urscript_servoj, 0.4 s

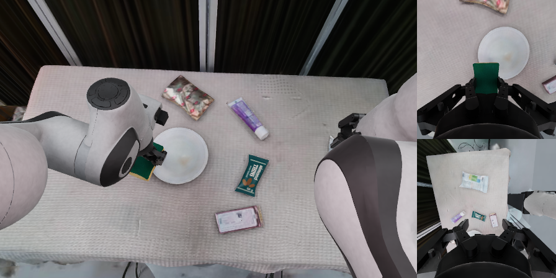R joints 0 -42 1 -152 1 113 46, 340 -247 333, 5 0 -100, -100 1 -5, 85. L joints 1 4 -14 -150 3 155 -40, 425 153 94, 1 0 -100, -35 -94 -1, 48. Camera 173 -21 848, 38 2 -92, 6 -100 1
servoj([-0.0056, -0.7268, 0.0126, -2.6607, 0.0100, 1.9808, 0.7957]) # right
rq_move(0) # right
servoj([0.0228, 0.0758, -0.2469, -2.6224, 0.0601, 2.7107, -0.7027]) # left
rq_move(112) # left

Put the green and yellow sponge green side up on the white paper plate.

servoj([-0.0500, 0.2131, -0.2598, -2.4676, 0.1216, 2.6657, -0.8349]) # left
rq_move(232) # left
